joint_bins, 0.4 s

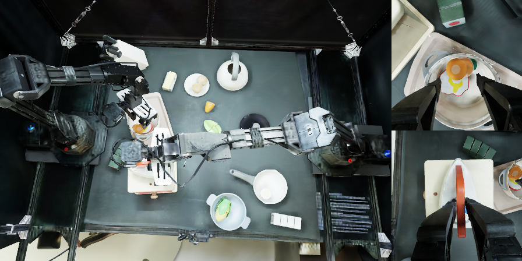R joints 10 39 -48 -3 67 6, -111 163 205, -5 51 -86, 100 10 0, 10. L joints 27 -3 39 -16 72 164, 54 240 74, -37 14 -92, 62 78 -13, 48. Camera -243 23 980, 29 2 -96, 4 -100 0

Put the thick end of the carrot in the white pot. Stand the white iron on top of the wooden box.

128 126 143 127 115 130 0 129 140 137 120 114 143 197
